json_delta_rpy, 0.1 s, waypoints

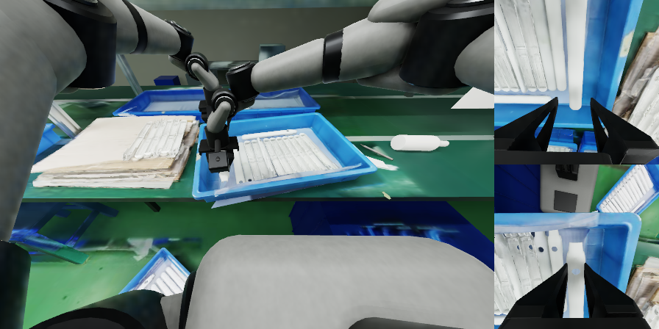R 353 140 85, -14 -3 -99, -17 99 0, 25. L 513 167 132, -3 -2 -100, -16 99 -1, 54. Base. Camera 65 61 396, 70 2 -71, 1 -100 -1

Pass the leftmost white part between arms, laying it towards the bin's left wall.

{"right": {"position": {"x": -0.3, "y": 0.2, "z": 1.2}, "rotation": {"roll": 0.2, "pitch": -0.2, "yaw": 0.2}, "grip": 0.13}, "left": {"position": {"x": -0.7, "y": 1.3, "z": -2.5}, "rotation": {"roll": 0.0, "pitch": 0.0, "yaw": -0.3}, "grip": 0.59}, "base": {"forward": 0.0, "left": 0.0, "turn_left": 0.1}}
